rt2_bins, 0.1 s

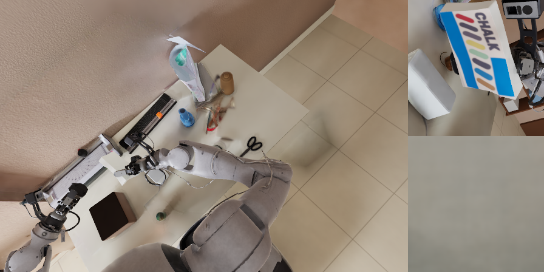R 418 -71 195, 55 83 -13, 35 -36 -86, 110. L 454 68 250, 33 -94 -5, -50 -22 84, 120. Camera 42 -299 903, 33 -11 -94, -66 -73 -15

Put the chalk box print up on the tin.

0 131 132 134 150 128 129 106 132 125 129 117 136 133 0
